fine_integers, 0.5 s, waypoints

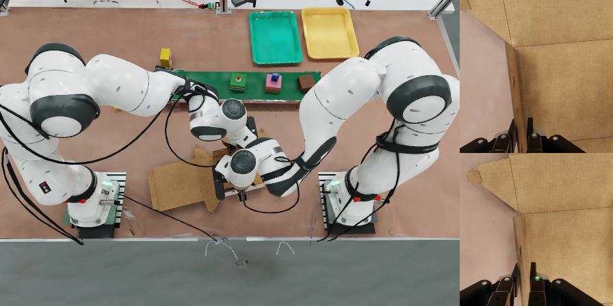R -12 -65 82, 0 0 -100, 99 16 0, 16. L 151 -32 84, 0 0 -100, -99 -16 0, 16. Camera -224 -12 1124, 33 -2 -95, -1 -100 1
-1233,-6512,8238,-20326,-23928,27,1592,15115,-3197,8354,-23910,20303,15,1589

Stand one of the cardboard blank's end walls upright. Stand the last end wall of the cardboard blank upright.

-1094,-6191,8441,-20338,-23935,-67,1580,14960,-3437,8387,-23970,20346,53,1574
